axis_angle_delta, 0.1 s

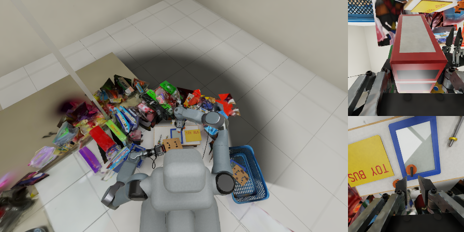R 535 -28 225, 0 1 -100, 15 99 1, 21. L 348 72 267, 28 -96 -10, 96 28 -1, 50. Camera -85 35 1647, 47 -1 -88, -3 -100 -1

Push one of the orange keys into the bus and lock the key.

right position: 0.3 0.2 -0.8; rotation: -0.45 0.05 -0.89 0.6; gripper: 2.1
left position: 0.0 0.0 0.0; rotation: -0.29 -0.94 -0.16 0.1; gripper: 0.9
